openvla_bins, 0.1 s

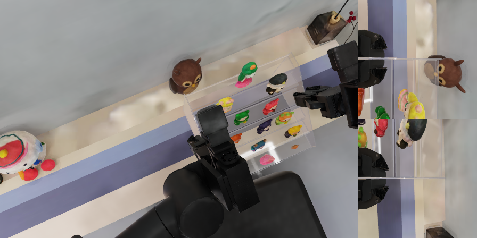R 337 -67 757, -16 -19 97, 93 -37 8, 3. L 57 48 725, -19 -25 95, 92 -38 9, 3. Camera 847, 0 -23 -97

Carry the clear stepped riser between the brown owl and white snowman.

118 132 127 128 128 128 0 118 132 127 128 128 128 0
